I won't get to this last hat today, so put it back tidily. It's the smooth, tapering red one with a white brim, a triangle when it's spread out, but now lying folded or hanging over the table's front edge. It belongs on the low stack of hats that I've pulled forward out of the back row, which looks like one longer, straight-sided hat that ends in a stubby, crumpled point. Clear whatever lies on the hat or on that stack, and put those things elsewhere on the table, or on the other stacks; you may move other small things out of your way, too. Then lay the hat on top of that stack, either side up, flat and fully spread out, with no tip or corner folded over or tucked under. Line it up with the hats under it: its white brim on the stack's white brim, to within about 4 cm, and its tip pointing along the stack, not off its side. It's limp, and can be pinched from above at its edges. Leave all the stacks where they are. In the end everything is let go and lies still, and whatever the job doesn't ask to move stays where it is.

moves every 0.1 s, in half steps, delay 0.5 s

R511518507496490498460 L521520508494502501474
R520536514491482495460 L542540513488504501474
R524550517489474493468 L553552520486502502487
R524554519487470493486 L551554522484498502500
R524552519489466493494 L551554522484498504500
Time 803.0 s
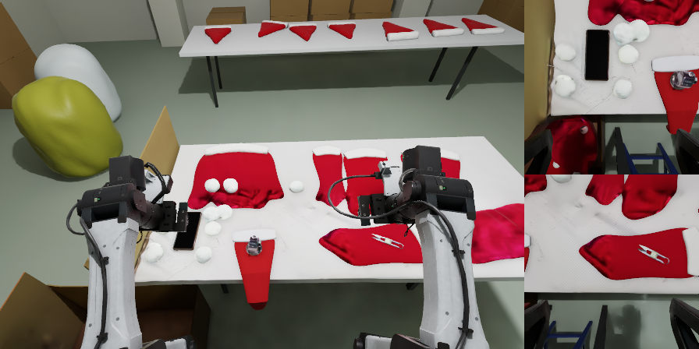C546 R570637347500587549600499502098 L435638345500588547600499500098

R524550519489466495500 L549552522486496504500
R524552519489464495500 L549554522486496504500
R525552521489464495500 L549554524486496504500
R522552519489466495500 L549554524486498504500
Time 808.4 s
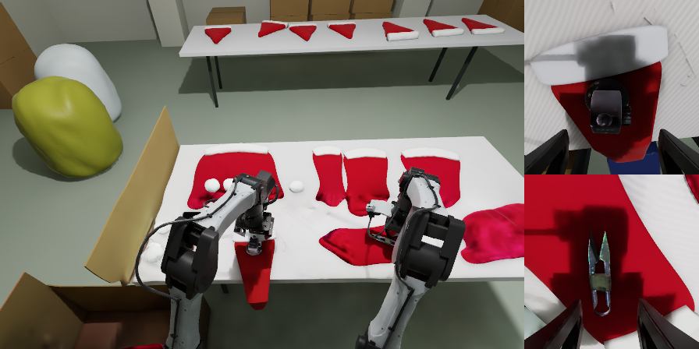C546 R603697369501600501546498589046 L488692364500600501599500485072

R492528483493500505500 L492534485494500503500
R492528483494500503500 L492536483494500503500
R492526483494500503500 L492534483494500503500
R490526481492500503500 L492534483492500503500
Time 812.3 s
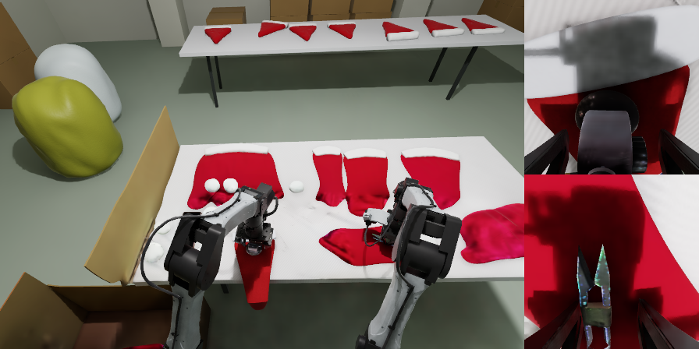C546 R604708369502600502546498589046 L487704362499600498599501485070

R496490497502500500493 L500500500500500500489
R496488497502500500493 L500500500500500500489
R496490497502500500493 L500500500500500500489
R498490498
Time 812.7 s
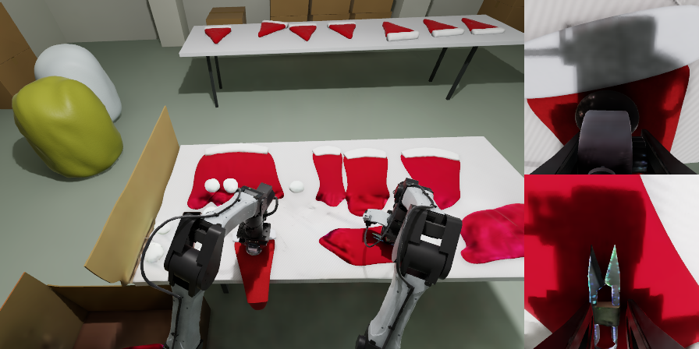C546 R603708368501600501546498589025 L488704362499600498599501485041

R498490500
R498490502
R500490504
R501490506
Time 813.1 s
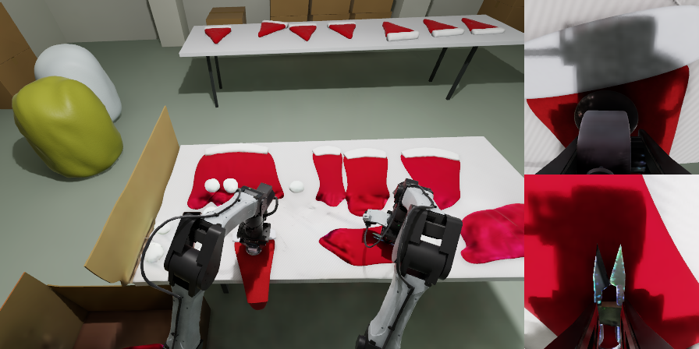C546 R603708367501600501546499589021 L488704362499600498599501485039

R500492504
R500496504
R500498504
hold
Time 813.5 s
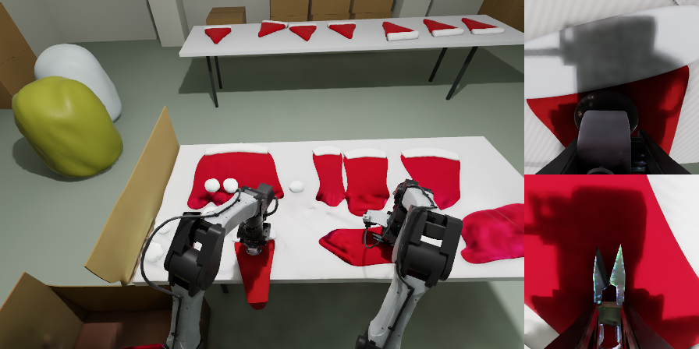C546 R603708367501600501546499589021 L488704362499600498599501485039

hold
hold
hold
hold
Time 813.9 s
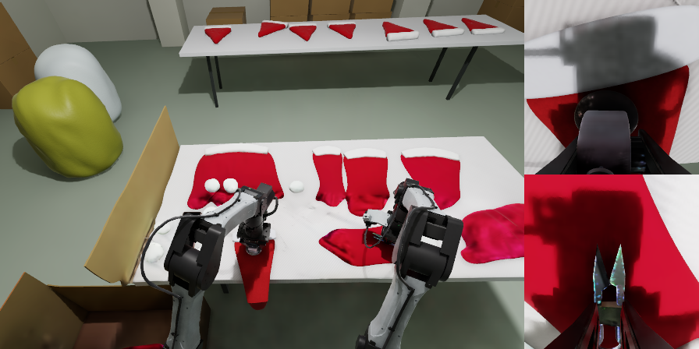C546 R603707367501600501546498589021 L488704362499600498599501485039

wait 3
R500470502 L500470500
R500440502 L500438500
R486428522504496498490 L500412504
R473430540507492495490 L507392521511500495490
R450458550506486497490 L488404520513500494490
R432480554504484498490 L467420514513498494490
R432494552502484500490 L453434508513498494490
R433506548498486500490 L430448504511498495490
R433518548496486500490 L416462492508498497490
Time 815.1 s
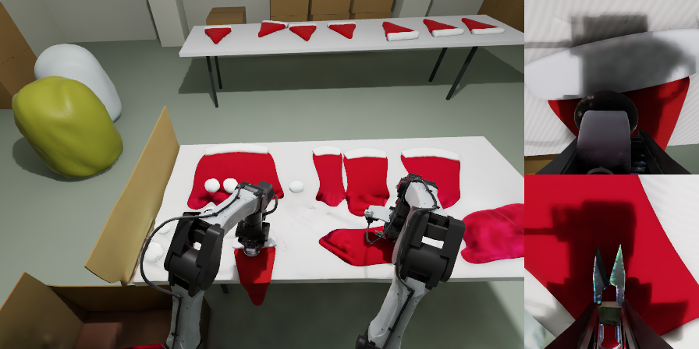C546 R602699367501600500545500589021 L486699360496600493599502484039

R431528549494486501490 L410474487
R451528532492492501490 L439478491506502499490
R453526532492492501490 L439478493508504499490
R448524538494490501490 L431478492508504499490
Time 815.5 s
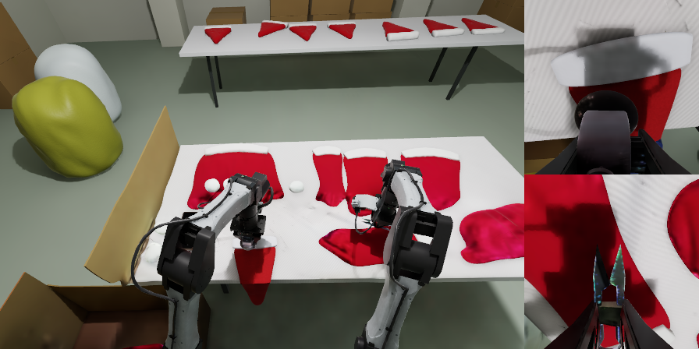C546 R591692375502600505535495593021 L482691360498600496599501486039

R437526548494486501490 L412478488508500499490
R449528532494490501490 L437478495508502499490
R449528532494490501490 L439478495508504499490
R446526537494490499490 L431480492508504499490
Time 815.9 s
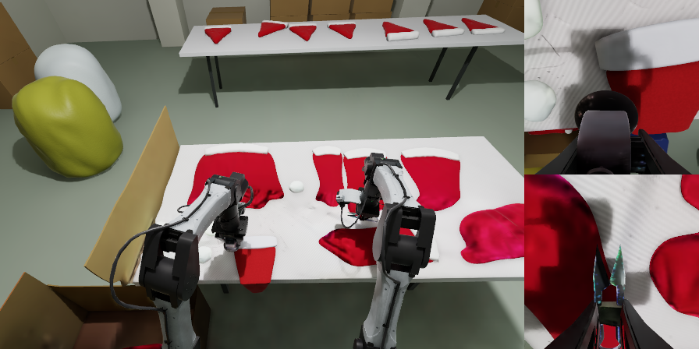C546 R581692382502600505527494596021 L470689358498600494599501489039

R437528548494488499490 L412482488508502499490
R447532532492490499490 L437480493508502499490
R459540527494492499490 L439480491508504501490
R465542524494494499490 L430482490506504501490
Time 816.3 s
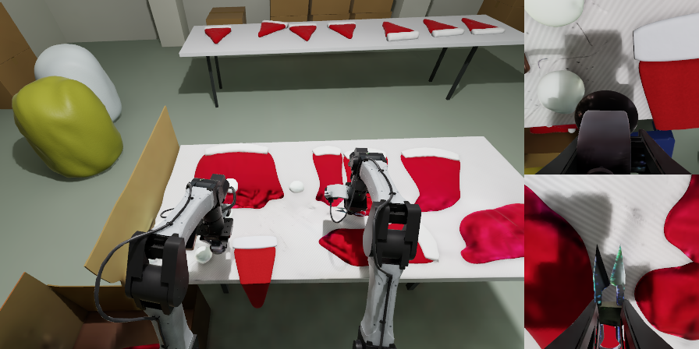C546 R572692388501600505519494598021 L459689356499600495600500491039

R463546529494492499490 L412482486506502501490
R470544520492494499490 L437482491506504501490
R477558511492496499490 L438484489506506501490
R489568505494498499490 L432488488506506501490
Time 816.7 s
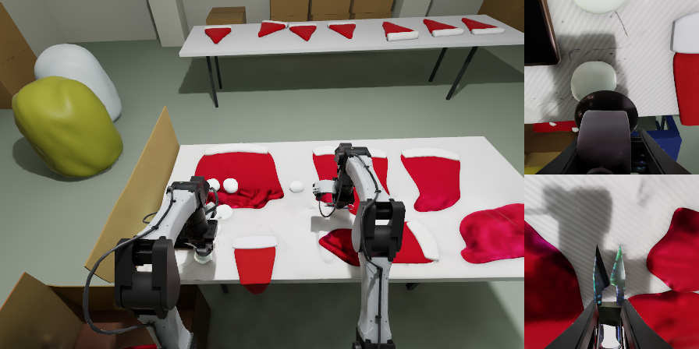C546 R562692394500600505511495599021 L447689354500600495600500492039

R492574501492500499490 L424488487506502503490
R493594489488500499490 L436506489508504503490
R493604489488500499490 L453524492506506503490
R494588483486500498490 L471538491504506502490
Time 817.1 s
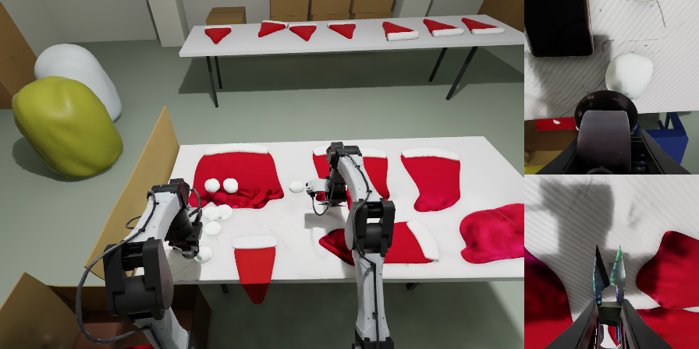C546 R558694398500600506507494600021 L437689352501600495600499495039

R494562481486500500490 L483540494
R494548485488500499490 L491538495
R494546487490500499490 L491522495
R494544487490500499490 L491520495
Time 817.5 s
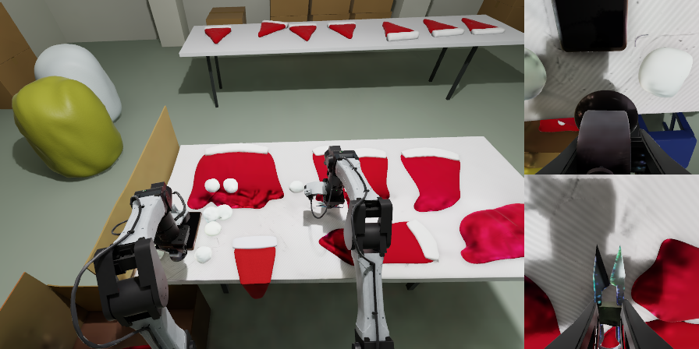C546 R557699401500600508507492599021 L427690351501600497600499495039

R494544487488500499490 L492522499
R495536489490500499490 L492524497
R497526492494500499490 L493522495
R500510496 L492520497
